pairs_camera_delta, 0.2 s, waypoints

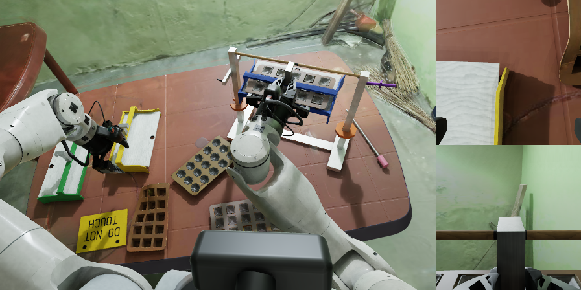R 172 -156 754, 41 -77 49, 90 26 -34, 14. L -286 39 914, 37 48 80, -2 86 -50, 82. Camera 851, -14 -55 -82

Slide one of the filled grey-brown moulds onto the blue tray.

R: position x=+2 y=-6 z=+1 rotation rx=+0.2 ry=-0.1 rz=+0.1 grip=-13 | L: position x=+0 y=+0 z=+0 grip=+1
